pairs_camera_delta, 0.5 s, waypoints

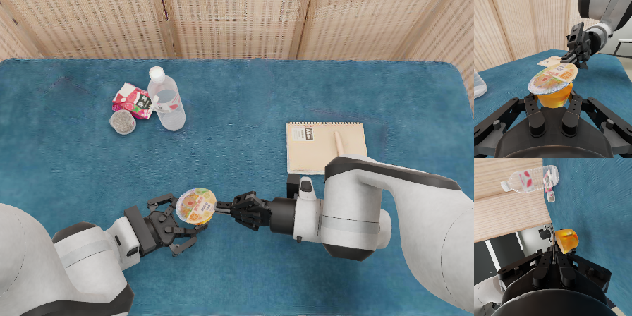R -29 109 747, -97 -9 23, 12 64 76, 3. L -96 126 798, 80 -33 50, 52 80 -31, 61. Camera 858, 0 -37 -93

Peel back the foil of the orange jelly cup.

R: position x=-6 y=-30 z=-25 rotation rx=-23.7 ry=+9.9 rz=-3.8 grip=-3 | L: position x=-1 y=-3 z=+0 rotation rx=-0.1 ry=+0.1 rz=-0.5 grip=-40
